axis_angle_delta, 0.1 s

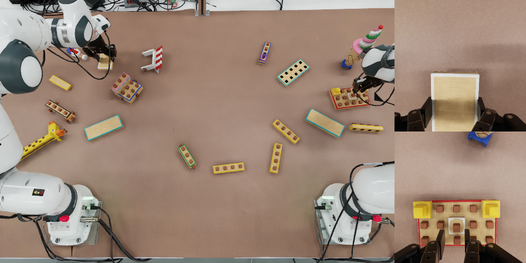R 458 -666 79, 2 1 -100, 14 -99 -1, 31. L 653 471 45, 2 -2 -100, -3 -100 2, 63. Camera -89 23 1038, 35 1 -94, 0 -100 -1

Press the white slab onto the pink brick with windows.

right position: 0.0 0.0 0.0; rotation: 0.05 -0.97 0.26 0.1; gripper: 3.0
left position: -5.1 -1.9 3.2; rotation: 0.11 0.11 -0.99 9.6; gripper: 2.3
